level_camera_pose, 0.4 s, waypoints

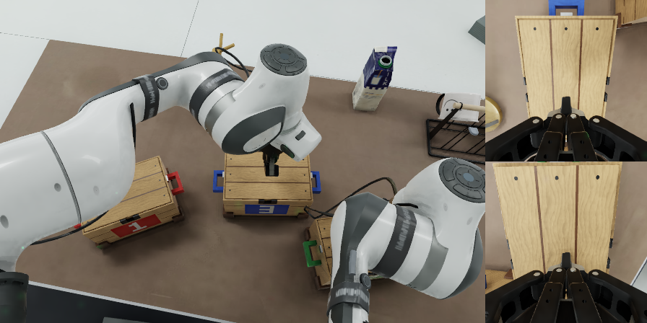R 280 735 171, 0 100 0, 12 0 -99, 0. L 57 705 348, 0 100 0, -1 0 -100, 0. Camera 880, -1 89 45, 100 1 0
R570684293500600500512500401000 L514676337500600500499500400000

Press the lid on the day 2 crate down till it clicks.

R570686295499600501513501401000 L514676337500600500498500400000
